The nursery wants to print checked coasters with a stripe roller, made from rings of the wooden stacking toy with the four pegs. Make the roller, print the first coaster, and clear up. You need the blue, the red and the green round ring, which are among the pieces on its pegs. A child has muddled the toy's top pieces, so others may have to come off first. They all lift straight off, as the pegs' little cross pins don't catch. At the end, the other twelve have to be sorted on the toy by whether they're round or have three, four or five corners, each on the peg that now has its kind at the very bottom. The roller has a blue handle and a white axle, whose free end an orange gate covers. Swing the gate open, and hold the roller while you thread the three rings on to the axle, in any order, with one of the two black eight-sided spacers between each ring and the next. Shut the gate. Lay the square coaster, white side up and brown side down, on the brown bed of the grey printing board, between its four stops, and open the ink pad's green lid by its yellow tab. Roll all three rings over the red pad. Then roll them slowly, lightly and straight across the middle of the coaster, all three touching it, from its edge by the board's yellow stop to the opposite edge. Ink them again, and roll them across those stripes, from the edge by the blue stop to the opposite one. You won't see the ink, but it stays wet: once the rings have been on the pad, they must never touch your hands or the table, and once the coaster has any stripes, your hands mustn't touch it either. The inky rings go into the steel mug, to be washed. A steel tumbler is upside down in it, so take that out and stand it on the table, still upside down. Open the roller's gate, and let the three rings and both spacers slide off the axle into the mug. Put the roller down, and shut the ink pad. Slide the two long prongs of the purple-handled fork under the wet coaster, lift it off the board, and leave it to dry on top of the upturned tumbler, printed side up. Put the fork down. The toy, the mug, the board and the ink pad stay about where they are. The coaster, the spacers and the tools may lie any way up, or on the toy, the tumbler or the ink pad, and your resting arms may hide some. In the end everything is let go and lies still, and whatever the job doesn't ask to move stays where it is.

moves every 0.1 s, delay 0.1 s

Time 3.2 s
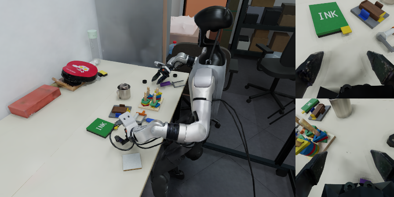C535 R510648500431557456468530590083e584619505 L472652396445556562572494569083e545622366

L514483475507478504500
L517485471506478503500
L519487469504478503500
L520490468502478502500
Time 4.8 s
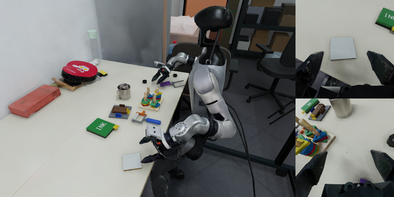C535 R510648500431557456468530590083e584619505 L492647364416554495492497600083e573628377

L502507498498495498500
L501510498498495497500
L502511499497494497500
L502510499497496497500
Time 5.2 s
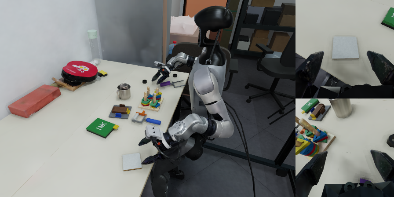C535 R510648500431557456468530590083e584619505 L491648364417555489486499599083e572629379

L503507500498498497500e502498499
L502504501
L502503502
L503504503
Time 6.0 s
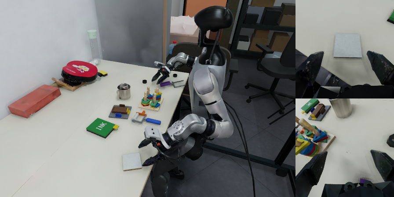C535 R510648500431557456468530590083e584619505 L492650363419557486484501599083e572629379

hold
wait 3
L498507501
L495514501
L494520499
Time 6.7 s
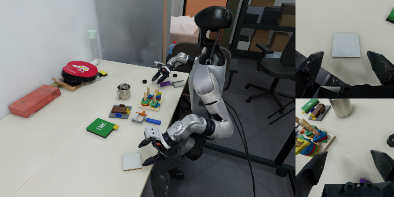C535 R510648500431557456468530590083e584619505 L491652364419557486484501599083e572629379

L493521499500499499500
L493516500
L495513500
L497507500500500500465
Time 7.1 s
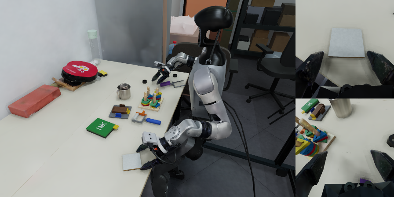C535 R510648500431557456468530590083e584619505 L489658364419558486484501599083e571630380

L498503499500500500466
L499501499500500500479
L499501499500500500480
L499501499500500500480
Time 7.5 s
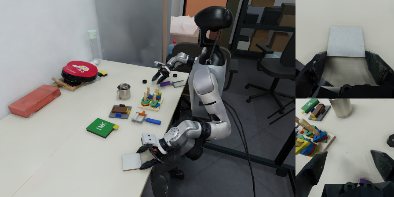C535 R510648500431557456468530590083e584619505 L489659364419557487484500599069e570630380

L499483499
L500466499
L500469500
L501484501
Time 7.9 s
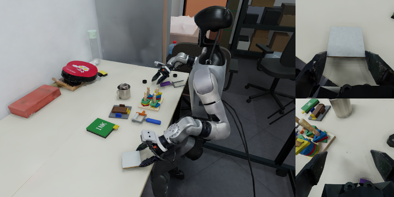C535 R510648500431557456468530590083e584619505 L488651364419558487485501599069e569630379

L501496500
L499497500
L499498500
L499497500
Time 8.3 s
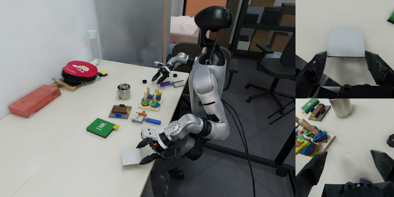C535 R510648500431557456468530590083e584619505 L489651364420558487484500599069e568630378

L499497500
hold
hold
hold
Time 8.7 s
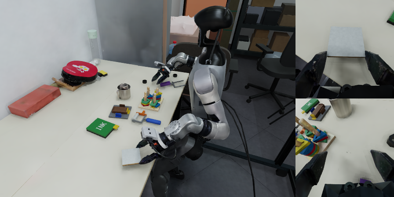C535 R510648500431557456468530590083e584619505 L489650364419558487484501599069e567630378

hold
L486490509500504500490
L471479519500508500490
L473482529500508499490
L485494533501505497490
L490500537501504497490
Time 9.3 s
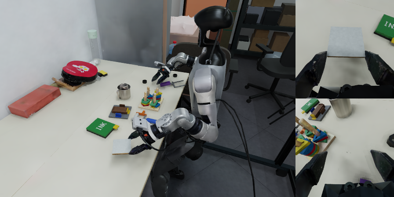C535 R510648500431557456468530590083e584619505 L479643372417556493492501600069e555632377

L493501530500504498490e484503505
L494501530500504498490e486503506
L492501537501505498490
L489500544502505498490
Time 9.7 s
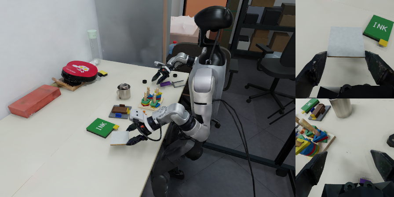C535 R510648500431557456468530590083e584619505 L475641383417556496495500600069e549634381

L494502533500504498490
L495502533499504498490e488502512
L494502537499504499490e488502513
L490501547502506499490
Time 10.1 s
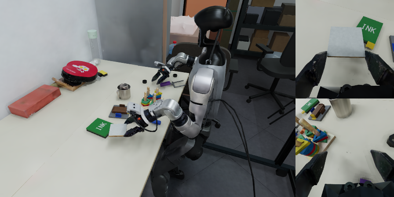C535 R510648500431557456468530590083e584619505 L473641393418557497498502600069e542636388

L493501536502505499490
L494502535501504499490
L495503539500504499490
L493502547500505500490e489499514
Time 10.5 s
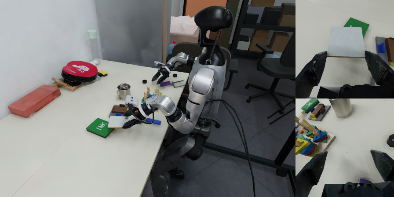C535 R510648500431557456468530590083e584619505 L471641404418557501501500600069e538637393

L494501534499504500490e491498503
L496502538501505499490
L496502545502506500490
L495502550501506500490
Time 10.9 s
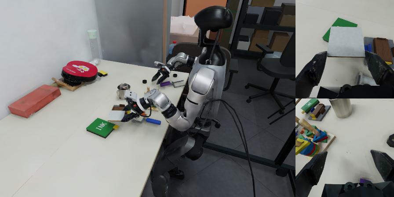C535 R510648500431557456468530590083e584619505 L469642415418558503504501600069e536636397

L496502536500504500490
L499503535500504500490
L501504535500504501490e496498509
L501502537500505501490e495498510
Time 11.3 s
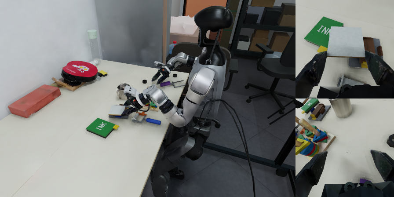C535 R510648500431557456468530590083e584619505 L468644427419558506507500600069e534636402

L500501533500505501490
L500500528501504501490
L500500522501503501490
L500501517501503502490
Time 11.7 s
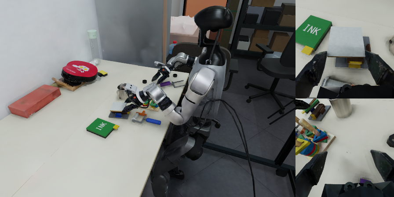C535 R510648500431557456468530590083e584619505 L468645435419559508510500599069e533636404

L500503514500503502490
L501504513500503502490
L501505511
L501505511
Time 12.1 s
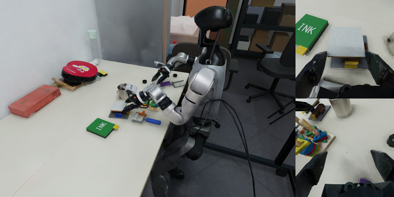C535 R510648500431557456468530590083e584619505 L468648437419558509511501599069e534636405

L501505511
L501504510
L501501509
L501498508
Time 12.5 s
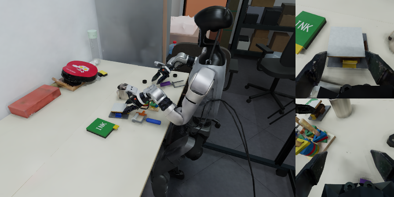C535 R510648500431557456468530590083e584619505 L468650438419558509511501599069e534636404

L501498507
L501497507
L500498506
L500498504
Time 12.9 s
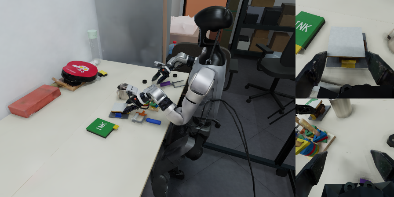C535 R510648500431557456468530590083e584619505 L469650439419558509512501599069e534636404

L499498503
L499498502
hold
hold
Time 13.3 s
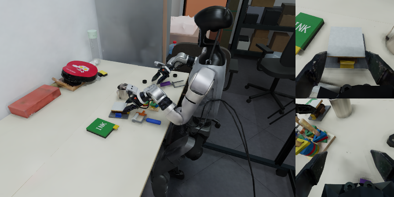C535 R510648500431557456468530590083e584619505 L468649440419557510513501599069e534636405

hold
L501502501501501500490
L501504501
L502506502501502499490
L502509500
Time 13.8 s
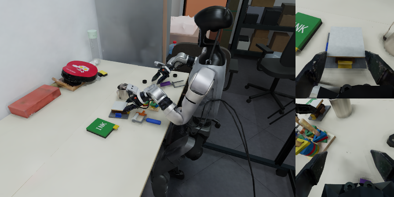C535 R510648500431557456468530590083e584619505 L468650441419557512514499599069e534636405

L502510499
L502509498
L501509498
L501509498
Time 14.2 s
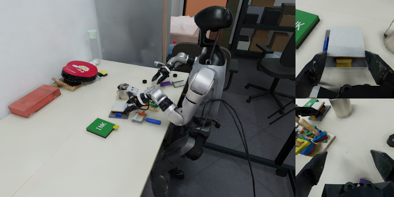C535 R510648500431557456468530590083e584619505 L469652442419557513515499599069e535636404

L500507498
L501506497
L502506497
L500500500500500500490
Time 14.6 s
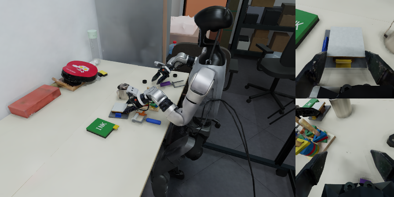C535 R510648500431557456468530590083e584619505 L468652442418556513515498599069e535636404

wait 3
L501499496498500499490
L502498494497499499490
L502498496
L501499497
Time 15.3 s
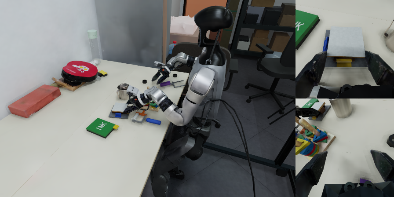C535 R510648500431557456468530590083e584619505 L469652441419557512515501599069e535636404

hold
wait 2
L500499499
L500499499501499499490
L500503499
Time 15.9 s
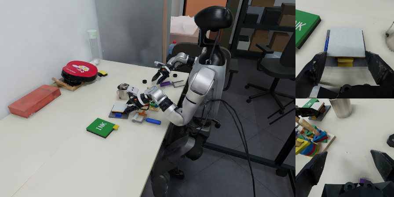C535 R510648500431557456468530590083e584619505 L469652441419557511515501599069e535636404

L500506499
L500506500
L501506500
L500504499
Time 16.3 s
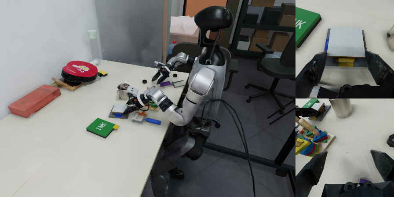C535 R510648500431557456468530590083e584619505 L469653440419558511513499599069e535636404

L500503499
L500503499
L500502499
hold
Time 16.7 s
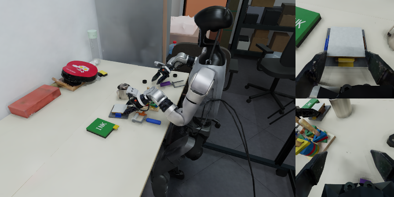C535 R510648500431557456468530590083e584619505 L469653440419558511513500599069e535636404

hold
hold
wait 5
L501501500500500500514
L501501500500500500514
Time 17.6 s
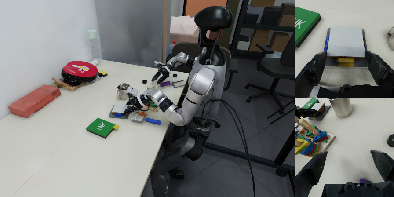C535 R510648500431557456468530590083e584619505 L469653440419558511513500599072e535636404

L505493499500500500511
L507482500
L510476500
L511475500
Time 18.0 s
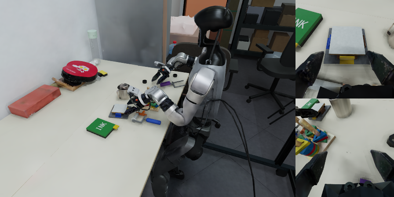C535 R510648500431557456468530590083e584619505 L471650440419558510513502599082e535636404

R500491498503495501460 L496475494500506501500
R500483496506489502460 L480476488498511501500
R500480494507487503472 L475480486498512501500
R500481492507487503490 L477485484499511499500
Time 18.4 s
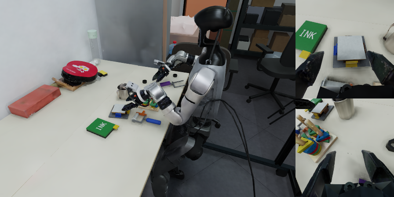C535 R510643500434558453459525588043e583616507 L466642436419557515522505597082e530634401

R500480491507486503500 L476487480500511498500
R500481491507486503500 L476487479500509498500
R500483490508486502500 L478485479502508498500
R499483488508486503500 L479482477503508498500e483473466
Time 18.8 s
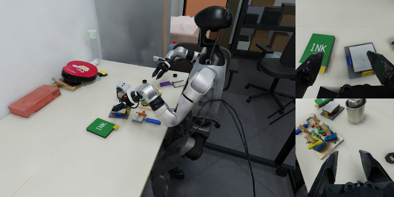C535 R509637497439559447446518582040e582613510 L459639429422559522532507594082e522628394

R499484489508487503500 L480480477504507499500e486472466
R500485487507487502500 L483476480506506499500
R500485486508486502500 L485474481507507500500
R499487487508487502500 L485472478506505501500
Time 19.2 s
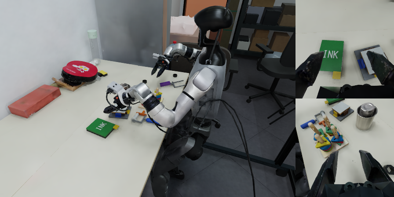C535 R509630491447563442431507572040e578608512 L452633419427561531542504591082e518618382

R499489486508487502500 L486469475508504502500
R499488484508487503500 L487465473509504504500
R500489485507488503500 L487465473509503505500
R499489482509486503500 L491476484506502504500
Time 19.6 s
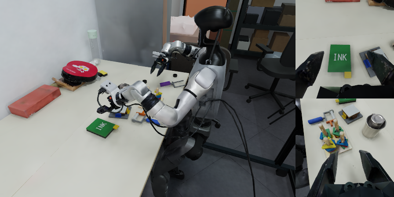C535 R508627486454566440421500561040e574605514 L449626411429559538547499588082e517611375

R498488478510483503500 L494485493504500503500
R498489474511481503500 L496490496503499502500
R499492473511481503500 L496490496502498502500
R498495472511481503500 L496490496502498503500
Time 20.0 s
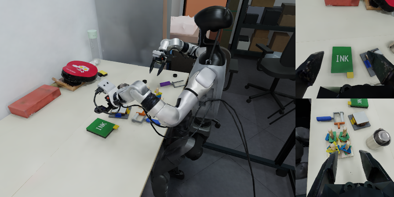C535 R508622477464571439410489542040e568602514 L448624409429557542549496587082e518608373

R497496471511481503500 L496489496502498503500
R497498471511482503500 L497491497502499502500
R497499470512482503500 L498495499
R497501471512482503500 L499496499
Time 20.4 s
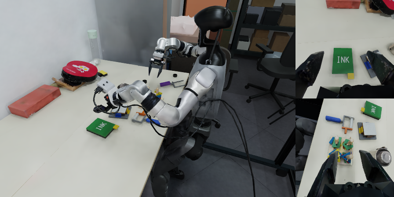C535 R507619465475577441403481516040e557598512 L448622408428556542548496588082e518608372

R496503471512482503500 L499497500
R495505472511482504500
R494505472511482504500
R494507473511482504500e474485482
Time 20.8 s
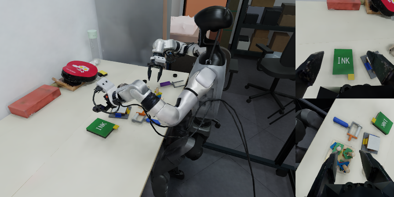C535 R507620453486583447404476488040e546595507 L447621408427555542547496588082e518608372

R493508474512482504500e475483480
R493511474511482504500
R494512473511482504500
R492513476511483505500
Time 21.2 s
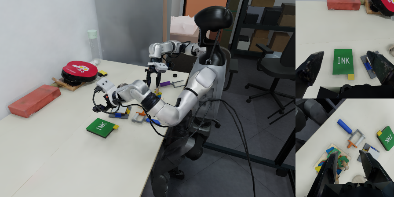C535 R506623442494589455411475461040e537591499 L447621408427555542547496588082e518608372

R492513478511482505500
R491515480511482505500
R491516481512482506500e486489472
R491518483512482506500e488489471
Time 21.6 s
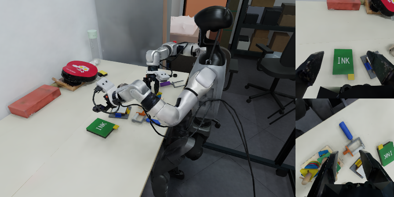C535 R506629432500595468427478435040e530589488 L447621408427555542547496588082e518608372

R491520483511482506500
R493523485510482505500
R491523488511482506500
R491523492511483506500
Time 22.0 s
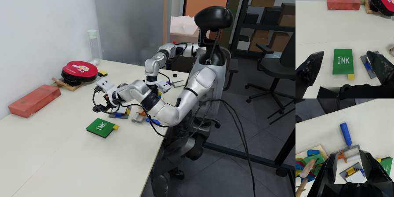C535 R505637426502598479444483419040e527588479 L447621408427555542547496588082e518608372

R491521494510485506500
R491516497507489505500
R492513499505492504500
R492511501504495503500
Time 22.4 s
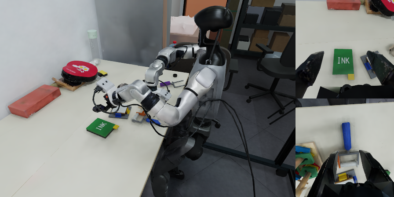C535 R505644424500599489461490408040e526590471 L447621408427555542547496588082e518608372

R494510500503497503500
R495508500502498502500
R495507500502498502500
R495507500502498502500
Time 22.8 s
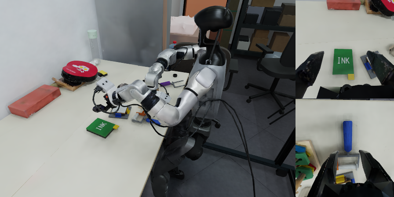C535 R504648423499600492466492406040e526592469 L447621408427555542547496588082e518608372

R495508500502498502500
R496506500
R496503501
R496500501
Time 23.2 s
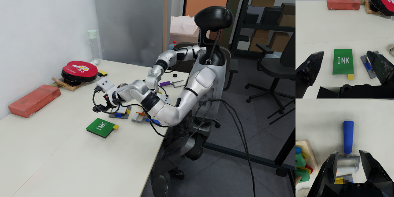C535 R504651423499600493469493405040e526593467 L447621408427555542547496588082e518608372

R496500501
R496499501
R497499500
R497499500
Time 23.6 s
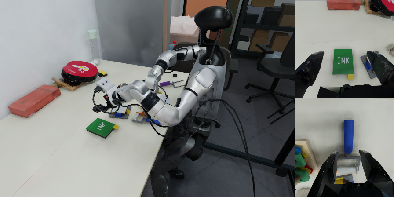C535 R503651423498600493469493405040e526593467 L447621408427555542547496588082e518608372

R497499500
hold
hold
hold
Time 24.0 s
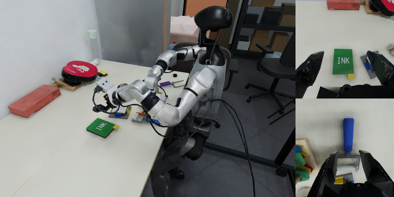C535 R503651423498600493468493405040e526594466 L447621408427555542547496588082e518608372

hold
R499508500
R498516500
R497522501
R496523502500501501500
R497515502500501501460
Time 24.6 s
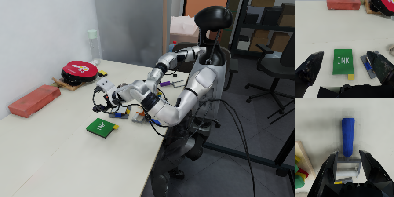C535 R502657423497600493469492405040e527596465 L447621408427555542547496588082e518608372

R499508502500501501460
R500503501500500500475
R501502501500500499481
R501502501500500499481
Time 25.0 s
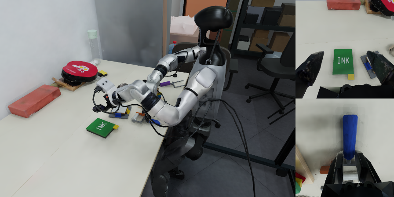C535 R501658423496600493468492405020e527597464 L447621408427555542547496588082e518608372

R501502501500500499481
R502485501
R502467501
R503470498
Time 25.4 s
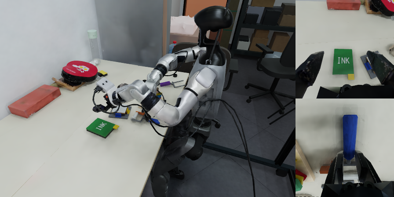C535 R501656424496600494468493405020e527596465 L447621408427555542547496588082e518608372

R504485494
R503496497
R501497498
R501497498
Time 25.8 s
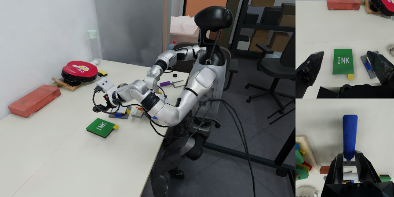C535 R501651424496600493469493405020e526593466 L447621408427555542547496588082e518608372

R500497498
R500497499
hold
hold
hold
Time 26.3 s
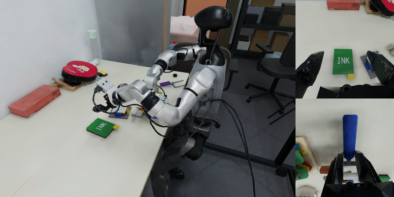C535 R501650423497600493468492405020e526593466 L447621408427555542547496588082e518608372

hold
R493495497494505499490
R487490493488511497490
R482485493483514496490
R482483496482515495490
R482481499482515495490
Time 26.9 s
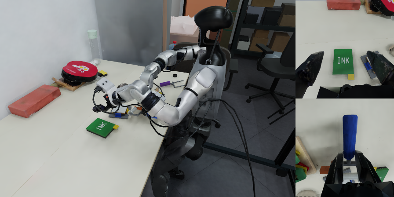C535 R496645422498597478455479413020e526593469 L447621408427555542547496588082e518608372

R484480500482514495490
R485478503482514495490
R486477505482514495490
R487476507481514496490
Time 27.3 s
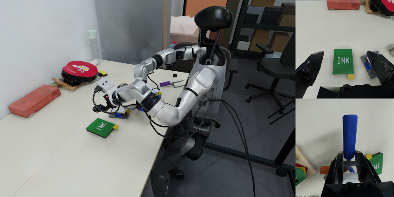C535 R491639423498592461440467427020e526593473 L447621408427555542547496588082e518608372

R487475509481515496490
R491476508483513496490 L508513499501500503460
R493477507484511496490 L516526499502499506460
R495482505487509497490 L516522501503499508475
